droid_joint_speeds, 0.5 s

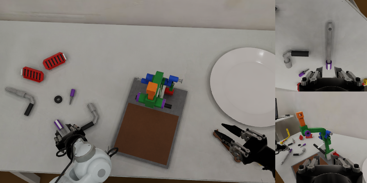R joints -52 -3 -25 113 74 20 -20, 417 -209 220, 59 72 -36, 72 -67 -16, 32. L joints 60 -67 5 -101 122 -8 79, 439 277 39, 53 49 -69, -67 74 1, 34. Camera 113 -1 1092, 42 3 -91, 8 -100 0

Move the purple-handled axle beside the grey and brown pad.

[0.00, 0.00, 0.00, 0.00, 0.00, 0.00, 0.00, 0.63, 0.03, -0.09, -0.13, 0.11, 0.10, -0.07, -0.14, 0.62]
